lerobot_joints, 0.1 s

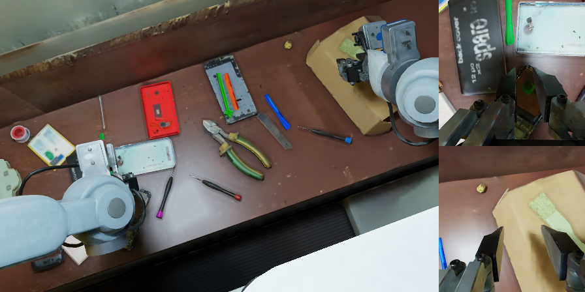R joints -4 9 -67 127 105 -9 49, 400 -311 122, 55 -4 -84, -8 -100 0, 39. L joints -31 -42 110 -125 -130 -4 -53, 336 189 66, 30 2 -95, -10 -99 -5, 17. Camera 116 59 1029, 22 -8 -97, -35 -94 0
{"right_j1.pos": -3.6, "right_j2.pos": 9.0, "right_j3.pos": -67.4, "right_j4.pos": 126.5, "right_j5.pos": 105.1, "right_j6.pos": -8.6, "right_j7.pos": 49.0, "right_grip.pos": 38, "left_j1.pos": -31.1, "left_j2.pos": -42.0, "left_j3.pos": 110.3, "left_j4.pos": -124.9, "left_j5.pos": -130.1, "left_j6.pos": -4.4, "left_j7.pos": -53.4, "left_grip.pos": 17}

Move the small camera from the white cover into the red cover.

{"right_j1.pos": -3.6, "right_j2.pos": 9.0, "right_j3.pos": -67.4, "right_j4.pos": 126.5, "right_j5.pos": 105.1, "right_j6.pos": -8.6, "right_j7.pos": 49.0, "right_grip.pos": 40, "left_j1.pos": -28.6, "left_j2.pos": -43.6, "left_j3.pos": 107.8, "left_j4.pos": -123.9, "left_j5.pos": -131.7, "left_j6.pos": -10.1, "left_j7.pos": -55.6, "left_grip.pos": 15}
